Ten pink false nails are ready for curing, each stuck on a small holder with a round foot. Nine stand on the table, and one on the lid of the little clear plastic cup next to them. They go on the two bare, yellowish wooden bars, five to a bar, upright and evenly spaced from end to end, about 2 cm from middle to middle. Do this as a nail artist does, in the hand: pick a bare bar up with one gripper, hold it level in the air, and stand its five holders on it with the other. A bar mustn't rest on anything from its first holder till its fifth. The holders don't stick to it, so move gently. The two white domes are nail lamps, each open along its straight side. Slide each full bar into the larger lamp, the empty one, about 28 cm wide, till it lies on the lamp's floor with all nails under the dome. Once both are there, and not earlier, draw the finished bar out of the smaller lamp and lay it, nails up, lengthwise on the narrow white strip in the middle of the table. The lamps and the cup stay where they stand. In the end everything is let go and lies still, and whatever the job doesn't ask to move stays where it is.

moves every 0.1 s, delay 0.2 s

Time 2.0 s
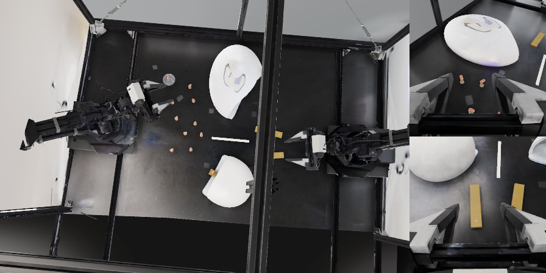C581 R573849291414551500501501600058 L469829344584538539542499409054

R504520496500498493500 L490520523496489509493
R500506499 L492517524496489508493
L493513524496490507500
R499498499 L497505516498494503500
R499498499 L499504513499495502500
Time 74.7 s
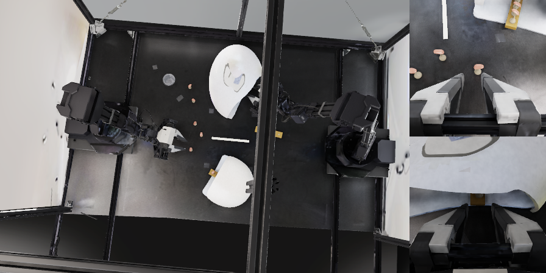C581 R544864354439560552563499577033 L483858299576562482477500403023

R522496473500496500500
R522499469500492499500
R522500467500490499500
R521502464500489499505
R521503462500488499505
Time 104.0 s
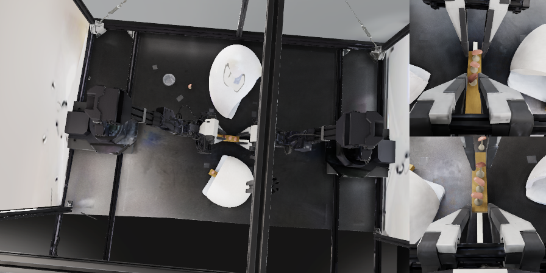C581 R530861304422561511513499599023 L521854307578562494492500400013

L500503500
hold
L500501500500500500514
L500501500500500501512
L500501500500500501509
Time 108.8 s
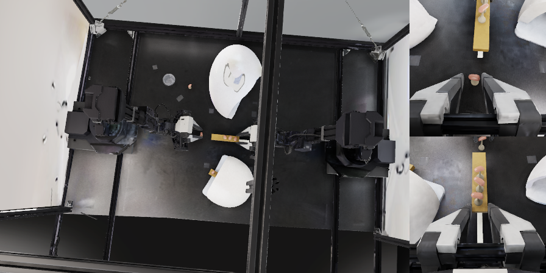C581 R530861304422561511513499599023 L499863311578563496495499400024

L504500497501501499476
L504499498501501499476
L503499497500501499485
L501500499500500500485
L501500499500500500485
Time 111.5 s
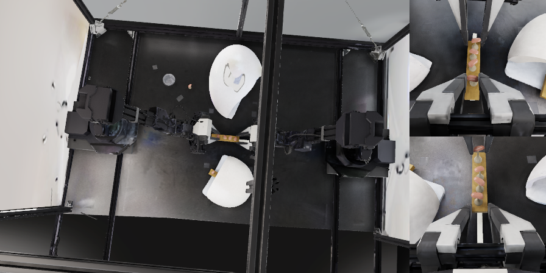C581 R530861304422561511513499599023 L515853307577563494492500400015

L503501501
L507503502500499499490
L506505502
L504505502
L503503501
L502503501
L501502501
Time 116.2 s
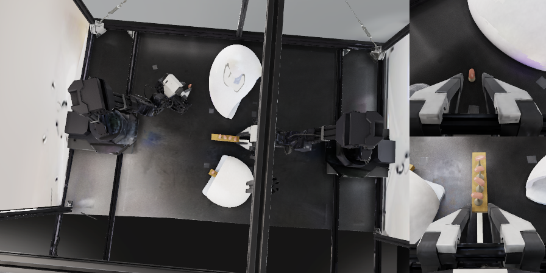C581 R530861304422561511513499599023 L484857357557561555570499428025

L496503499
L498501500
hold
hold
hold
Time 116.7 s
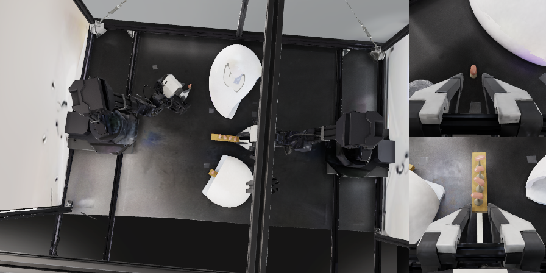C581 R530861304422561511513499599023 L483858357556562555570500428025

L503504503
L507508506499500500500
L510509510
L513508511
L513506510
L512504508
L510500506
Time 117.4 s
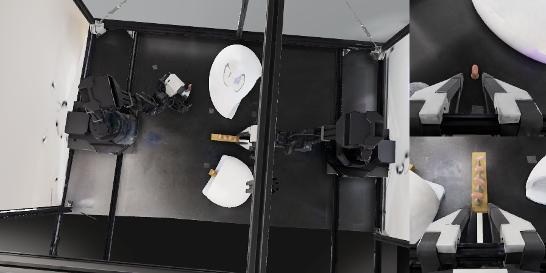C581 R530861304422561511513499599023 L484863359555564554569501428025

L508498504
L506497503
L506496503
L505496503500500497474
L505496503500499497474
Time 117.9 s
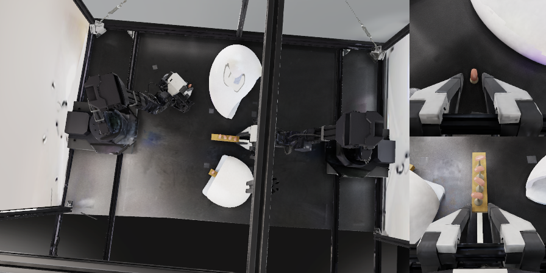C581 R530861304422561511513499599023 L486864360555564554569501428025

L503497502500500498487
L502498501500500499492
L502499500500500500492
L501499500500500500492
L501487497
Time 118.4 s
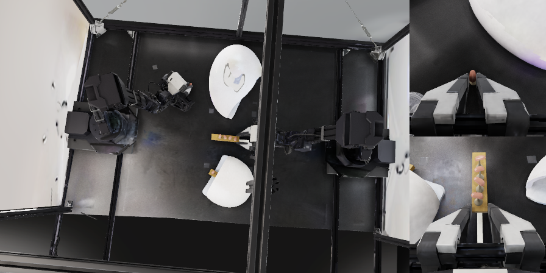C581 R530861304422561511513499599023 L487864361556563554569499428008

L502474494500502500492
L509473481500509499492
L514480467499515499492
L513489468500515500492
L512495465500516501492
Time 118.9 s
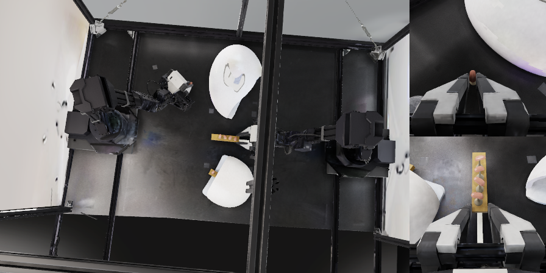C581 R530861304422561511513499599023 L488857358559562552566499425008

L512498462500518501492
L510500466500516501492
L511500463500517501492
L511500461500518501492
L511499465500516500492
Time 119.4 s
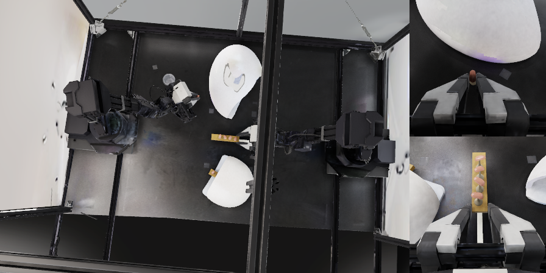C581 R530861304422561511513499599023 L495854345569562537548499412008

L513498463500516500492
L514498461500517500492
L514497464500516500492
L514498462500517500492
L514499463500516500492
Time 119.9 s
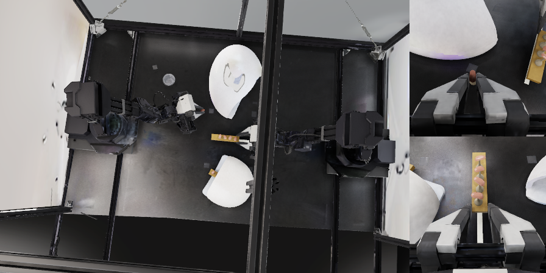C581 R530861304422561511513499599023 L500854330576562520526499404008

L514499464501516500492
L510499474501511500492
L508499478500509500492
L508500480500508501492
L508500480500508500492
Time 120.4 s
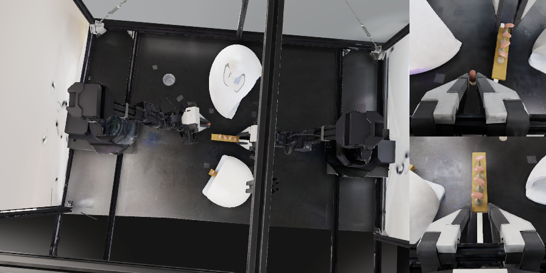C581 R530861304422561511513499599023 L505853318578562505507499400008

L507500481500507500492
L506499484500506500492
L505499486500505500492
L504499487500505500492
L504500487500505500492
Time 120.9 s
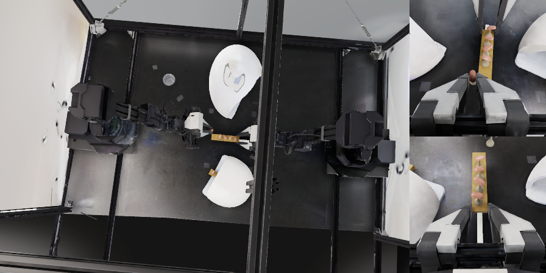C581 R530861304422561511513499599023 L508853312578562498499499400008

L504500487500505500492
L503500489500504500492
L503499492
L501500494
L501500495
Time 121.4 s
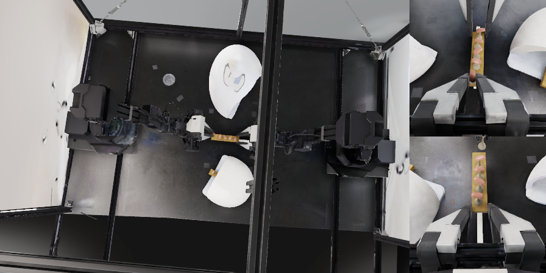C581 R530861304422561511513499599023 L509853309578562494494499400008

L501500495
L501500496
hold
hold
hold
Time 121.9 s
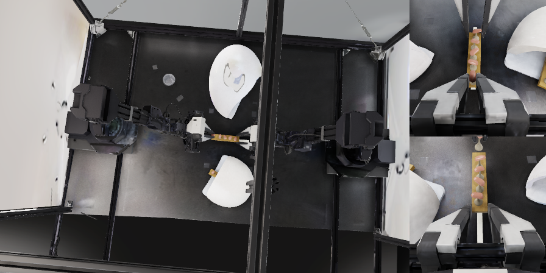C581 R530861304422561511513499599023 L510853308578562493492499400008

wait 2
L503503501
L506506502500499500492
L506507502
L504507501
L502505501
L502503501
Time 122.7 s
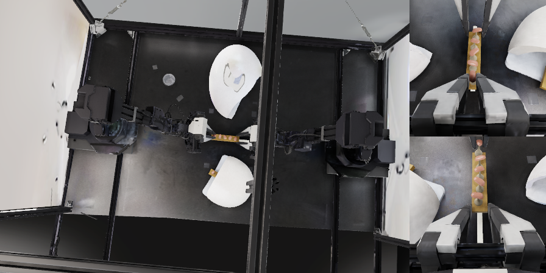C581 R530861304422561511513499599023 L511855308578563494493498400008

L501502501
hold
L500500501501499500514
L500500501501499500512
L500500501500500500509
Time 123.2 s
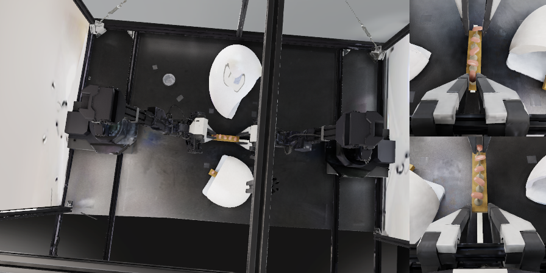C581 R530861304422561511513499599023 L512856308578563494493499400009

hold
hold
hold
L492494502
L484487502
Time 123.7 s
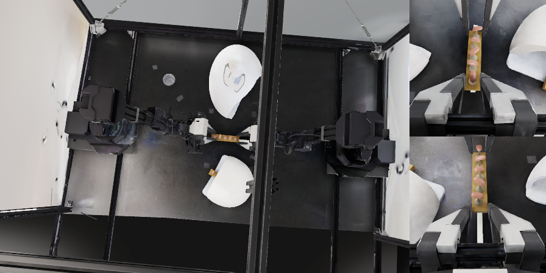C581 R530861304422561511513499599023 L512856308578563494493499400018

L479490489500505500505
L479497476501511499505
R506500500500502500490 L482506464501516499509
R510500501500504500490 L487509458500518499507
R509498500500503500490 L490509469500513500500
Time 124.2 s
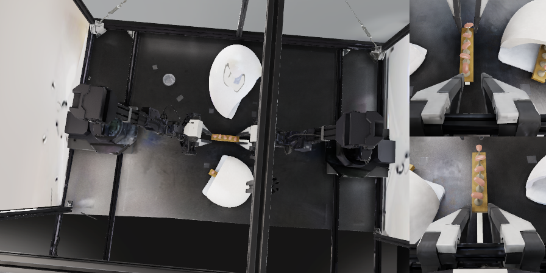C581 R530861304422561511513499599023 L507854303578562489486499401024

R514496501500506500490 L490512469500513501507
R520496503500509500490 L490513466500515500506
R519497502500508500490 L491511471500512500500
R520497503500509501490 L492510468500513500507
R522497505500511501490 L493510465500514499507
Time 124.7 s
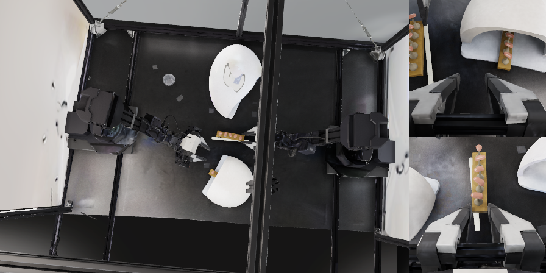C581 R535861305423561518522498598023 L504857289575560472465500406034

R519497504500509501490 L495508469500513499500
R521498504500510500490 L497505481500508499500
R524499507500512500490 L499502494
R527500508500513500490
R527500510500512500490
